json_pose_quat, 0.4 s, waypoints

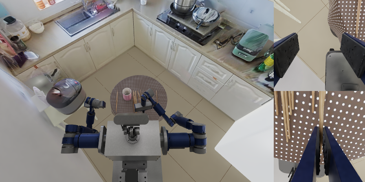R 357 -67 63, 2 0 -100, 19 -98 0, 3. L 373 332 151, 26 0 -97, 1 -100 0, 60. Camera -181 -37 1381, 50 2 -86, 0 -100 -2
{"right": {"position": [0.357, -0.067, 0.063], "rotation": [0.001, -0.995, -0.096, -0.011], "gripper": 0.003}, "left": {"position": [0.373, 0.332, 0.151], "rotation": [0.000, 0.991, 0.004, 0.131], "gripper": 0.060}}

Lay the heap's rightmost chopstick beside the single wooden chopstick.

{"right": {"position": [0.371, -0.100, 0.090], "rotation": [0.000, -0.998, -0.065, -0.025], "gripper": 0.000}, "left": {"position": [0.372, 0.330, 0.150], "rotation": [0.002, 0.991, 0.002, 0.132]}}
